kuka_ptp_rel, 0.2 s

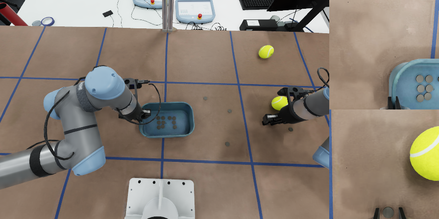R joints 43 -95 100 -57 119 59, 385 -504 14, 0 0 -100, -1 -100 0, 35. L joints -26 -123 -100 -97 -109 -78, 372 99 68, 1 -11 -99, 7 -99 11, 7. Camera 199 -14 647, 36 1 -93, 3 -100 0

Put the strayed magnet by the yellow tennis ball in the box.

R: PTP_REL {A1 0.11, A2 0.22, A3 -0.14, A4 -0.21, A5 0.07, A6 -0.10}
R: GRIP(0.0)
L: GRIP(0.0)
